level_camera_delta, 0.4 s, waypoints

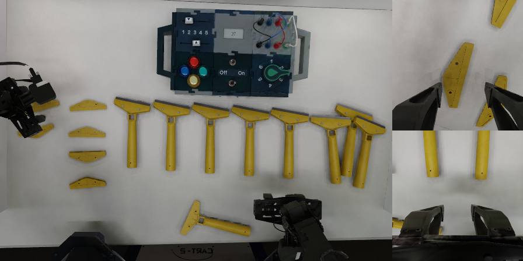R 204 762 -239, 0 100 -1, 100 0 -2, 44. L -452 838 -9, 0 100 -1, 44 -1 -90, 50. Camera 875, -1 100 -8, 100 1 0

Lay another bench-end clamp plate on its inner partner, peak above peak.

R500500500500500500501 L493504509502519500501
